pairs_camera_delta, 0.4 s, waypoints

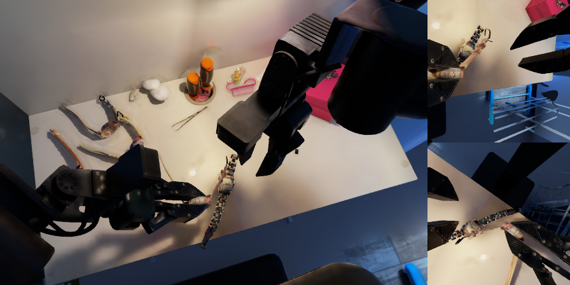R 72 36 599, -14 59 79, -74 -59 31, 29. L -30 109 610, 72 16 68, 21 88 -43, 15. Camera 698, 0 -34 -94

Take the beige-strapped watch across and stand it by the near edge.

R: position x=+0 y=+0 z=+0 rotation rx=+0.1 ry=+0.0 rz=+0.0 grip=+1 | L: position x=+33 y=-15 z=+4 rotation rx=+0.4 ry=+1.2 rz=+3.8 grip=-15
